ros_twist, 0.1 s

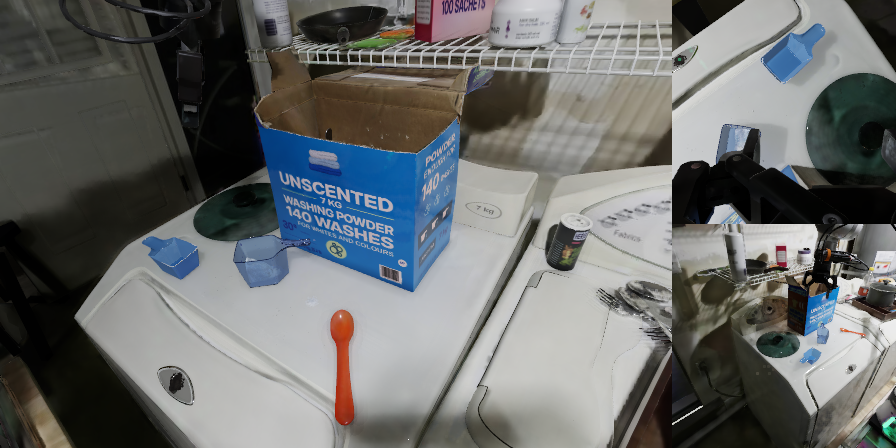R 468 15 284, -18 26 -95, 57 81 12, 83. Camera 194 -504 439, 61 55 -57, 63 -78 -9

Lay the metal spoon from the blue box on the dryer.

twist: {linear: {x: 0.054, y: -0.113, z: 0.045}, angular: {x: 0.23, y: 0.09, z: -0.40}}
gripper: {position: 0.083}
